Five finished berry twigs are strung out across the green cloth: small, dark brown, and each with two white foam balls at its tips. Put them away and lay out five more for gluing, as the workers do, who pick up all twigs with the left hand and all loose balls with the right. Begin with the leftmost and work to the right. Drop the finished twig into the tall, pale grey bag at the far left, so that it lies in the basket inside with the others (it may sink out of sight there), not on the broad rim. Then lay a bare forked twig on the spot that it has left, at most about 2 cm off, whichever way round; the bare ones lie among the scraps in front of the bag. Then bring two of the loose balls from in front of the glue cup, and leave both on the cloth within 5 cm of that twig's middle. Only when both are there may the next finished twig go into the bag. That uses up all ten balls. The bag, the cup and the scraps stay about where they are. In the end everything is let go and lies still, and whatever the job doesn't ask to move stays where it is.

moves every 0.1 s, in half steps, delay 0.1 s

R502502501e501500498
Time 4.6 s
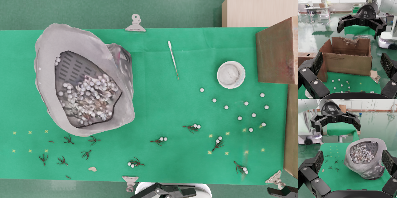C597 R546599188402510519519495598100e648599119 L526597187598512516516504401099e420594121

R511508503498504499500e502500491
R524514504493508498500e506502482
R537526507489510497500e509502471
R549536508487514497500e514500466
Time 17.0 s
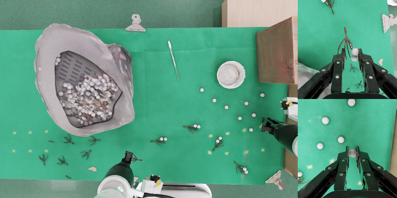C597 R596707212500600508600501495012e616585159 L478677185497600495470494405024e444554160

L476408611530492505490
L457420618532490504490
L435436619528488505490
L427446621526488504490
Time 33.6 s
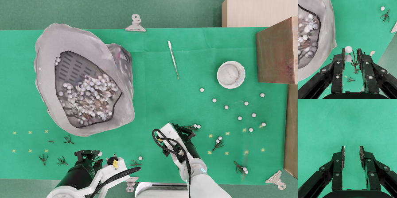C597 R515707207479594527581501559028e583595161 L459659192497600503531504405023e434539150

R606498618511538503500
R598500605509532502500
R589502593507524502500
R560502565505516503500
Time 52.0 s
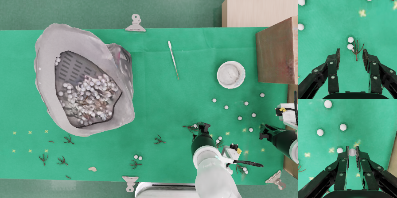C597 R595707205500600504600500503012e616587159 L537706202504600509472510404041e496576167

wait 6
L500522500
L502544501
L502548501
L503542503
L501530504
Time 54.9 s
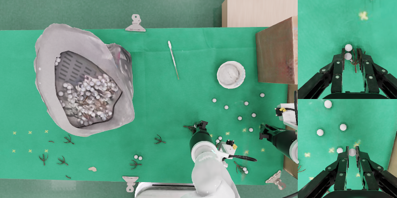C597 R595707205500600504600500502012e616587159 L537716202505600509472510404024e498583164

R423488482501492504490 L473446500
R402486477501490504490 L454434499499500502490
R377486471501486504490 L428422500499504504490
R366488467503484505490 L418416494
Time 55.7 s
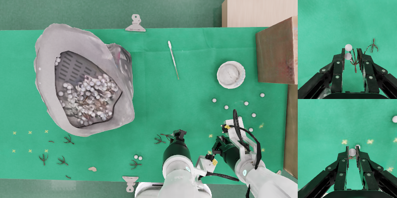C597 R553704194493600505599506515012e601589162 L513688200501600507466507406024e472558169

R356508462504482507490 L386420487497504503490
R354512462504482507490 L384422488499502504490
R359520463503484505490 L385426485499504504490
R363528462503486505490 L385428485497504503490
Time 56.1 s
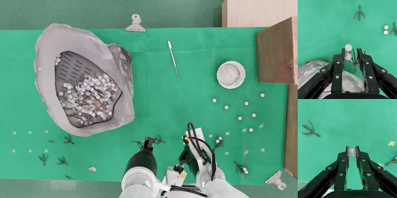C597 R526706188488599506596510526012e585593162 L490673198498600506461505408024e454546164

R387536468501490506490 L396438489
R406540472501492504490 L411448489498498500490
R444538483 L436464491
R459532485500496502490 L453474493
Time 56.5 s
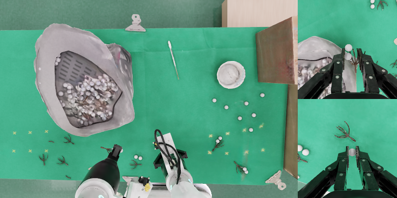C597 R507713182486599507594512532012e569597158 L470661196497600505459503409024e442540156

R480524495 L480486495
R491518498 L493494498
R491510498500498502514
R494508500500498500511
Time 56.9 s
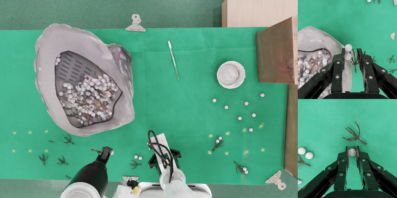C597 R503718181485599507594512533013e564599155 L466659195497600504460503409024e438539153

R496504501502500500509
R495500497
R495498497
hold
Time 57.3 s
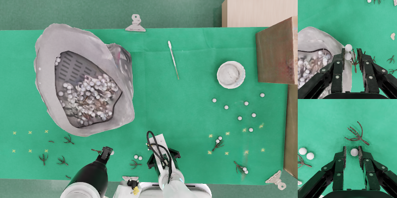C597 R502719181485599507594512533022e564599155 L466659195497600504460503409024e438539153

hold
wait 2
R503484505
R511470510
R535460533502500500500
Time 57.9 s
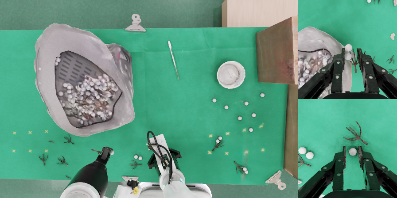C597 R503717181485599507594512533022e565599156 L466659195497600504460503408024e438539153

R556458552504502499500
R586464580509504496500
R601470590511504495500
R611478598513506495507
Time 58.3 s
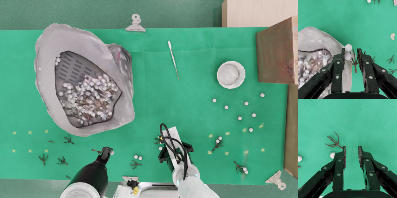C597 R515709193486598512594509533022e575594161 L466659195497600504460503408024e438539153

R613484599515508494507
R609492598515506494505
R609496598514504497500
R600500588512506497500
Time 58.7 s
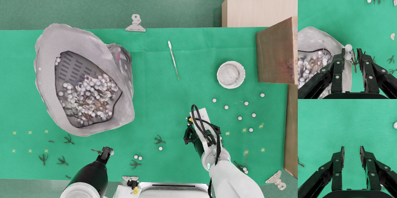C597 R537707212490597521595503531029e588592163 L466659195497600504460503408024e438539153

R590502579510506498500
R559502555506502499500
R541502541
R515502519
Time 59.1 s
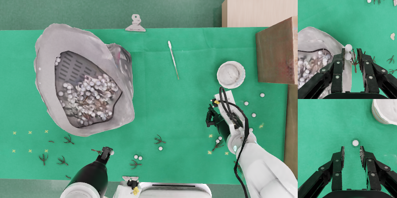C597 R553708226493596527596499529029e595591163 L466659195497600504460503408024e438539153

R502500508
R494498500
R496498501
R496498501
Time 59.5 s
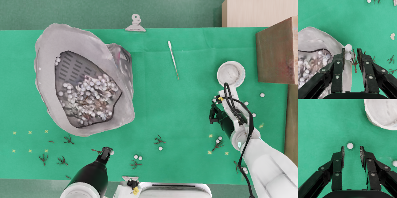C597 R554708227493596527596499528029e594591163 L466659195497600504460503408024e438539153

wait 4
R497522505
R496544509
R494552501
R489546497
R491532498
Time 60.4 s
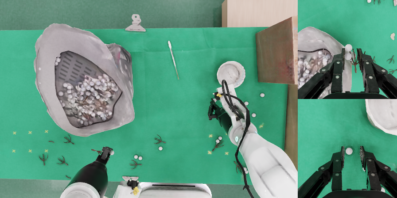C597 R555715229493596527596499529029e590594162 L466659195497600504460503408024e438539153

R493524496
R493512498500500500478
R495508497500500500478
R496500499500500500485
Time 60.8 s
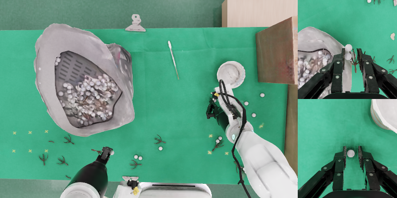C597 R554719229493596527596499528017e587596161 L466659195497600504460503408024e438539153

R501498498500500500495
R501498496500500500495
R504500499500500500495
R508500500
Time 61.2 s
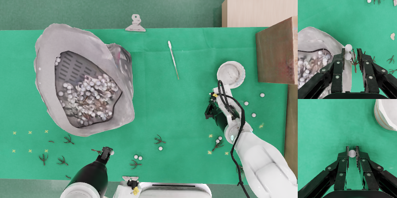C597 R553718229492596528596500529012e588596161 L466659195497600504460503408024e438539153

R506500499
hold
hold
hold
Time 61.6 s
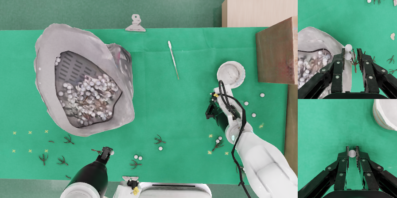C597 R553718229492596528596500528012e588596161 L466659195497600504460503408024e438539153

hold
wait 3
R493484496
R485468489
R455456470498498500490
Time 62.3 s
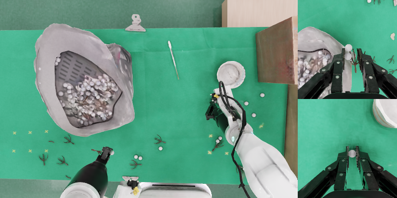C597 R552716228492596527596500528012e589595161 L466659195497600504460503408024e438539153

R436452450496496499490
R403462427492494502490
R382470416490492502490
R371490404488490503490
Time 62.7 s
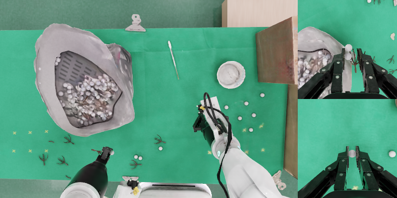C597 R539709217492597523596501528012e586592163 L466659195497600504460503408024e438539153

R367502403489490505490
R385522411491494504490
R405536425492496502490
R438542451494496501490
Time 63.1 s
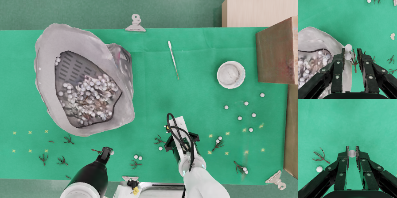C597 R516710200489598516595506532012e573594161 L466659195497600504460503408024e438539153

R455540468
R480532484
R487524491
R491512498500498500514
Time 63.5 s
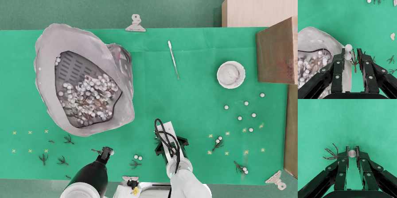C597 R510717194488598514594507533012e565597157 L466659195497600504460503408024e438539153

R493506498500498500511
R491502496500500502508
R495502497
hold
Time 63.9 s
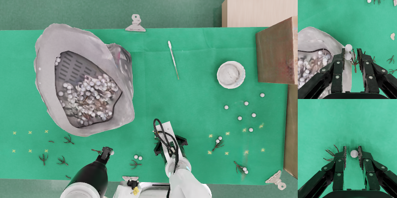C597 R509719194488598514594507533022e564598156 L466659195497600504460503408024e438539153

hold
hold
hold
R507486502 L498498523502502501490
R514472505 L494494549507502502490
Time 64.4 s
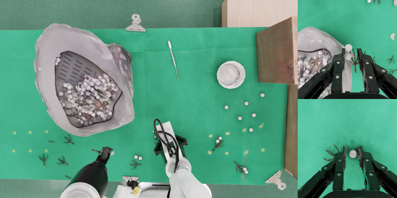C597 R509718194488598514594507533022e565598156 L466659196497600505460503409024e439539153

R547464521501504498500 L489492587514504505490
R572462533503506497500 L483492614518506506490
R607468548509512496500 L476494634525506508490
R628472557512516497500 L469498642529506509490
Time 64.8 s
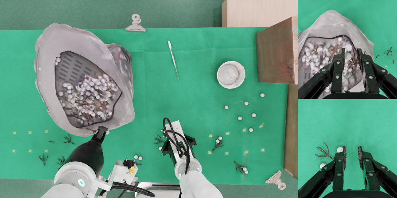C597 R518712198488598516595506531022e575595160 L462657214494599515457511411024e443541157

R641480560513518495505 L465506630525506510490
R646484563515520494505 L461512615521504509490
R638488558516520496506 L468514580514502505490
R641490560516520498500 L475514556507502502490
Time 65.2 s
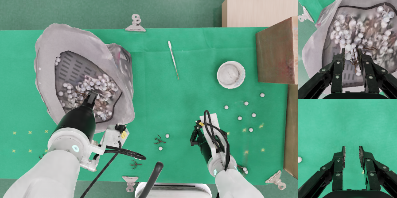C597 R543708209493596527598501519026e595594161 L455658239489594531453523415024e447545160

R640494558518520498500 L488510526502502501519
R640498556518522498500 L502508508502500500519
R637500552516518498500 L506504500500500500516
R635500553515516500500 L500502500500500500505
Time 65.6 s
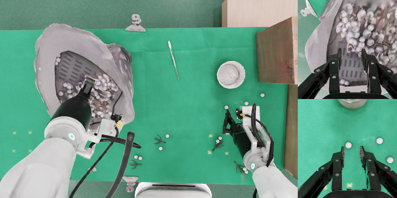C597 R570707221499592539600499506028e613594157 L453659244489594533452524416038e448548161

R621502548511514501500
R610504543508512500500
R576504531506508500500
R552504520504506501500
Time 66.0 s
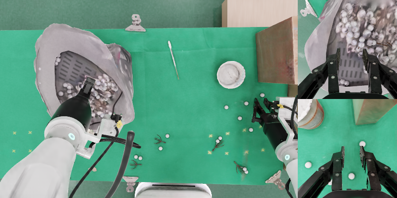C597 R592707230502589545600498498028e625594151 L453659244489594533452524416041e448548161

R525502510
R509500504
hold
hold
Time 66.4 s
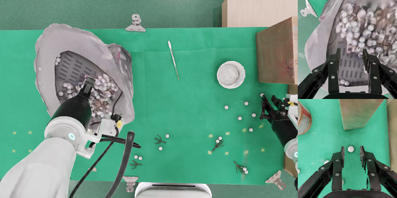C597 R597708232503588547600499496028e627594149 L453659244489594533452524416041e448547161

R498520509 L497490480
R498540517 L495480462498500500500
R497548511 L482476435496502501500
R491544504 L477482415494502500500
R492532500 L462494390489502499500
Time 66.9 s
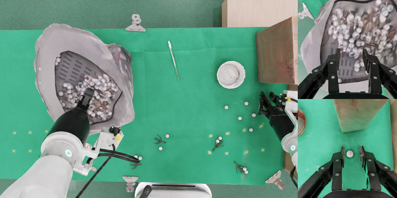C597 R598714235503588547600499495028e624597149 L452656234489594532451523416041e441543156

R494522500 L453500380489502499500
R494512501500500500478 L439508373484500496500
R496506499500500500478 L431512373480500493500
R496500499500498500485 L422520379480500493500
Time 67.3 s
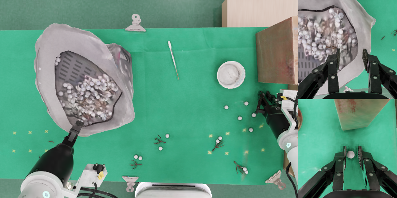C597 R598718235503588547600499495017e622599149 L443657210492597523450516415041e427541143

R498496500500500500495 L418526385482500492500
R500496500500500500495 L415546398486500495500
R500496502500500500495 L413562408491498496500
L431594431491500498500
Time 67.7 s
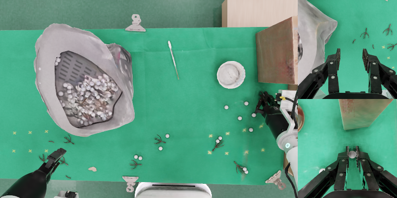C597 R597718234503588547600499496012e622599149 L427664189496599512449508415041e417546131

L447618451489500499500
L472626480489502497500
L484626496489500497500
L500610515493500496500
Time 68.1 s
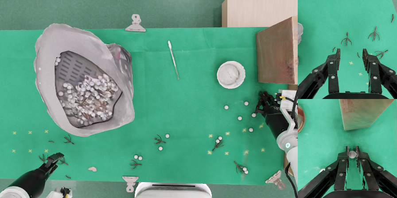C597 R597718235503588547600499496012e622599149 L417687180498600504448502415041e415556131

L505596519495500497500
L507570521
L508552516498500499500
L505526513
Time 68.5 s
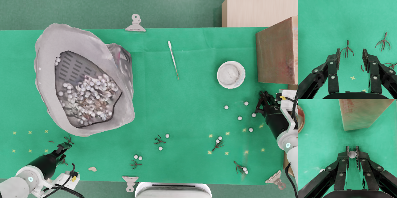C597 R597718235503588547600499496012e622599150 L416705183499600501447500415041e422568140

L507510504
L504500501
hold
hold
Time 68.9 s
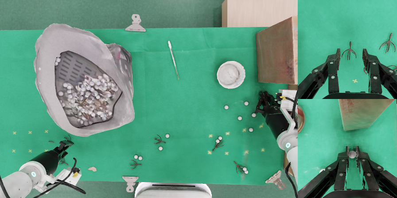C597 R597718235503588547600499496012e622599150 L417707184500600500448500415041e424571142

R501486496 L502520501500502500482
R500472492498500500490 L502542501500502500482
R501462479488500501490 L504550499500500500483
R500458467480500501490 L505544503500500498492
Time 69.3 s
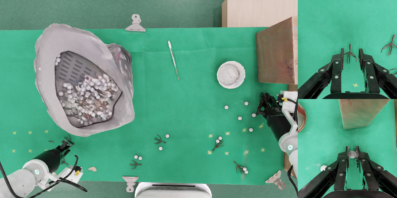C597 R597715233503590544600499496012e623597150 L417712183499600500447500415025e426574143

R499464461474502502490 L503530503
R497474455470502503490 L504522501
R493482448468502504490 L504512499500498500491
R486484446468502506490 L502506501500500500491
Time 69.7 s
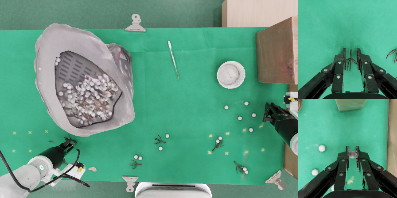C597 R599709223503597526600498497012e621589155 L417718184500600500447500415019e429580145

R487490450474502504490 L502502501500500500483
R487494458480502503490 L502500500500500500487
R488498476490500502490 L504488499500500500495
R490498494 L500476500
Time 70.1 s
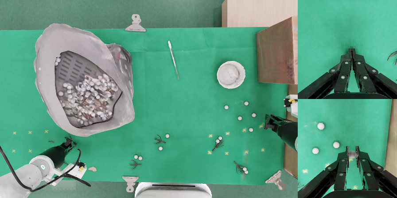C597 R599708214501600510600499496012e616585159 L418718184500600500447500415002e429580145

R492500500 L494456501
L494444500
L494450500
L496460499
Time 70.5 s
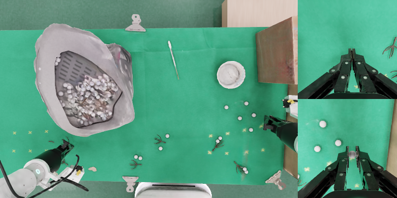C597 R598707213501600509600500496012e615585160 L418710184500600500447500415002e425573143

L497478497
L496492499
L495500497
hold
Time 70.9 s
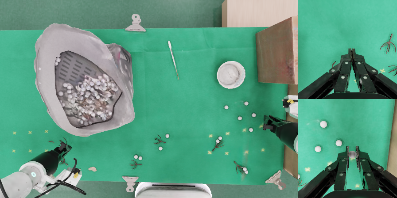C597 R598707213500600509600500496012e615585160 L418706184500600500447500415002e424570142

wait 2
L521496501500496500499
L546492501500492500499
L568488510502492500499
L573488511502490500499
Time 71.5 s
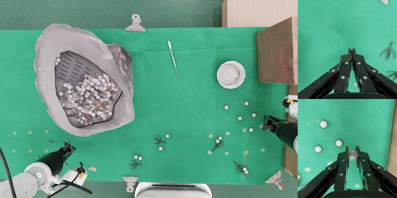C597 R598707213500600509600500496012e615585160 L423705183500600500452500412002e424568143

L579490511502488500499
L581490513504486499499
L582492515504486499499
L580492513502484500499
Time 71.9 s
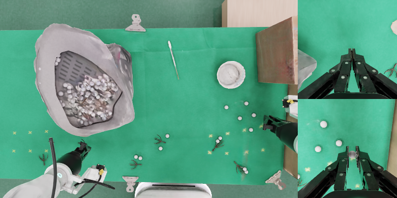C597 R598707213500600509600500496012e615585160 L439703185501600501463501407002e426564146

L582492515502482500499
L584492516503482497499
L584494516503480497499
L582496515503478497499
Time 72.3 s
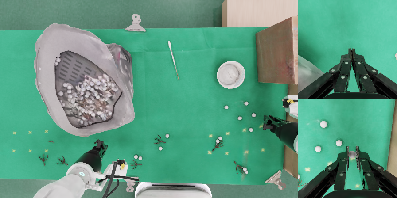C597 R598707213500600509600500496012e615585160 L455702187501600502479503402002e432562151

L586496516503478497499
L588496515502478500499
L593496516501476498499
L597498517503474497499
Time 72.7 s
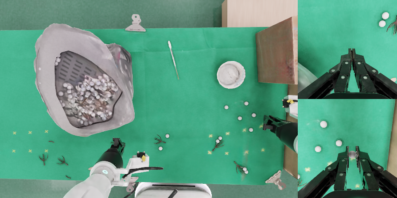C597 R598707213500600509600500496012e615585160 L471702189502600504499504400002e441561158

L597500519503472497499
L604500519503474497499
L613502521503470495499
L621506521503468495499
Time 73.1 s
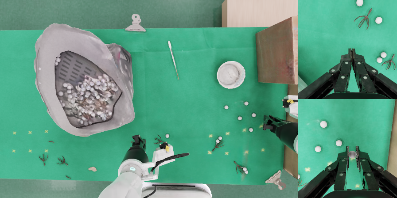C597 R598707213500600509600500496012e615585160 L491702193503600506522506403002e454562165

L636512524503464495499
L647516527502462493499
L645522526500468494499e617548508
L631528523501472496499
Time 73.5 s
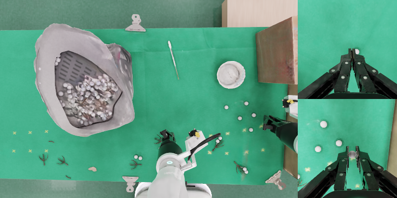C597 R598707213500600509600500496012e615585160 L516704199504599509548506412002e475567169

L607536517499478496499
L588538515499484496499
L557538513500488498499
L541536508500492498499
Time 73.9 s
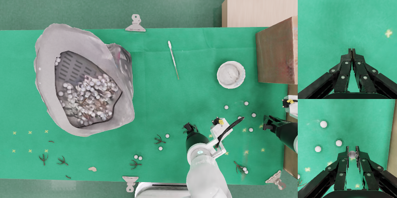C597 R598707213500600509600500496012e615585160 L535711204505599511560505420002e494578167

L522528505
L513520503
L508512500500500500525
L506508499500500500525
